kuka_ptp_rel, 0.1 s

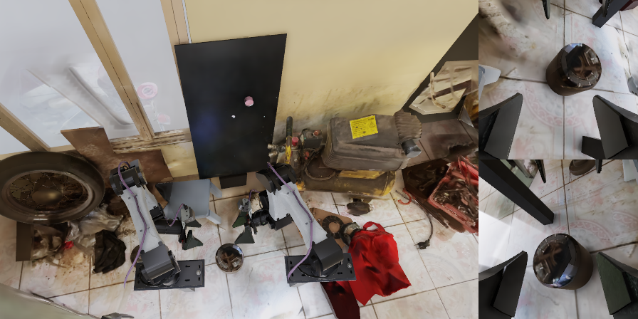R joints 23 182 61 70 -73 -19, 182 22 198, -21 95 -22, 86 8 -50, 86. L joints 24 176 69 -28 59 118, 185 173 196, 1 -93 -37, -92 -15 35, 87. Camera -112 34 1413, 46 -3 -89, -4 -100 1

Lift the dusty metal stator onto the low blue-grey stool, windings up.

R: PTP_REL {A1 0.08, A2 1.41, A3 -0.78, A4 0.54, A5 1.08, A6 -1.07}
R: GRIP(87.0)
L: PTP_REL {A1 -1.02, A2 1.43, A3 -0.54, A4 2.95, A5 -0.25, A6 -0.45}
L: GRIP(86.9)
